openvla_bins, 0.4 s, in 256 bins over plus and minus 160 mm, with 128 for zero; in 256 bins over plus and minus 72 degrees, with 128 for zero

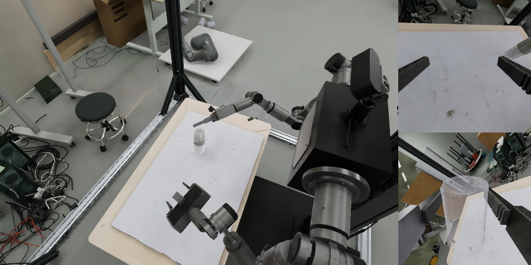R -14 -33 1038, -91 40 -5, -5 1 100, 52. L -92 250 938, -40 -10 91, 65 -73 20, 92. Camera 1111, 0 -61 -79

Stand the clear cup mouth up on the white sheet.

122 146 111 74 151 125 135 148 67 137 159 124 148 237
